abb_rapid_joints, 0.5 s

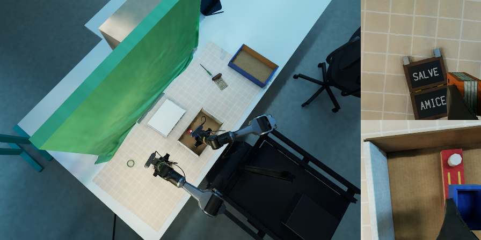R joints 59 120 -98 -23 63 71, 307 61 106, 40 0 -92, -6 -100 -2, 29. L joints 4 96 -77 -2 55 2, 392 345 145, 31 4 -95, 11 -99 0, 19. Camera 319 238 1218, 13 -16 -98, -78 -63 0
T_ROB_R: MoveAbsJ [59.2,119.5,-98.4,-23.2,62.9,71.1], vmax, fine, tool0;
T_ROB_R: g_MoveTo 29.3;
T_ROB_L: MoveAbsJ [4.2,95.6,-76.6,-1.5,55.4,2.0], vmax, fine, tool0;
T_ROB_L: g_MoveTo 19.4;

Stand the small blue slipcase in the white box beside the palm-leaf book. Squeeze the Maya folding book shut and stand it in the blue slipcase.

T_ROB_R: MoveAbsJ [65.4,123.4,-103.9,-23.6,64.3,71.6], vmax, fine, tool0;
T_ROB_R: g_MoveTo 0.0;
T_ROB_L: MoveAbsJ [0.1,90.7,-71.8,-2.1,57.4,3.3], vmax, fine, tool0;
T_ROB_L: g_MoveTo 0.0;
